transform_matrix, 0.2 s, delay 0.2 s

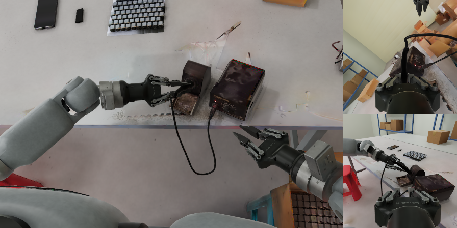R 314 -287 167, 63 63 -46, 70 -71 0, 21. L 479 -153 97, 22 -95 -20, -69 0 -72, 19. Camera 8 -219 856, 45 13 -88, 6 -99 -11
right matrix: 0.321 0.705 0.633 0.314 0.324 -0.709 0.626 -0.287 0.890 0.004 -0.456 0.167; gripper: 0.021
left matrix: -0.686 -0.694 0.217 0.479 -0.298 -0.004 -0.955 -0.153 0.663 -0.720 -0.204 0.097; gripper: 0.019

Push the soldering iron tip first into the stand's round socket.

right matrix: 0.321 0.705 0.632 0.314 0.324 -0.709 0.626 -0.287 0.890 0.004 -0.456 0.167; gripper: 0.022
left matrix: -0.685 -0.695 0.218 0.482 -0.299 -0.004 -0.954 -0.154 0.664 -0.719 -0.205 0.094; gripper: 0.000
